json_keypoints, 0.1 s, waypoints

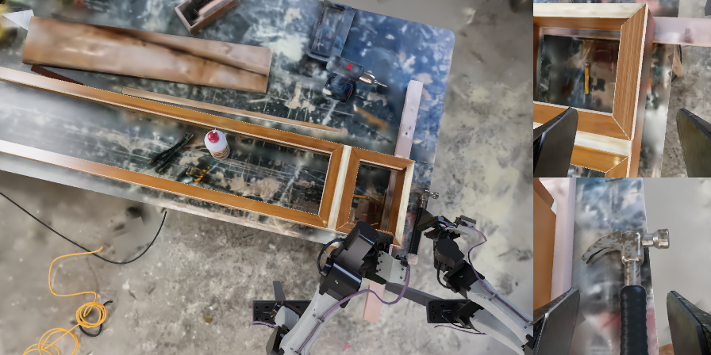R 332 -208 111, 91 -22 -36, -30 -93 -19, 65. L 232 75 329, 8 -76 -64, -96 13 -26, 73. Camera 257 368 1313, 17 0 -99, -1 -100 0
{"right": {"points": [223.7, -181.3, 154.1, 345.3, -168.3, 118.6, 319.5, -247.6, 102.7]}, "left": {"points": [222.2, 166.0, 406.1, 186.9, 80.5, 316.5, 276.3, 68.9, 341.2]}}

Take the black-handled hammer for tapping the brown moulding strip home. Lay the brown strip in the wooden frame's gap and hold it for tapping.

{"done": true}
